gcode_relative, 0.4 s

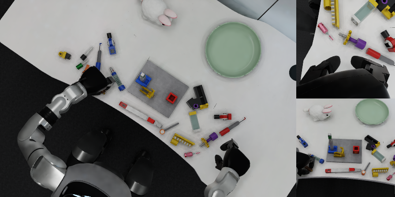R 288 -282 69, 1 34 -94, 100 -2 0, 20, tips -10 62 133, -10 90 131, -47 33 64. L 277 184 8, -8 -16 -98, 86 -52 1, 15, tips 4 70 122, 6 92 129, 44 39 55. Camera 242 -26 1392, 6 4 -100, 50 -87 0

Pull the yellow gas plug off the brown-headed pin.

T1 G91 G1 X0.0 Y0.0 Z0.0 A0.0 B0.0 C0.0 S18.4
T2 G91 G1 X0.4 Y0.0 Z0.7 A0.0 B-0.4 C0.2 S29.7
T2 M100 (thumb) 0.2 -0.9 0.3
T2 M100 (index) 0.4 1.7 0.7
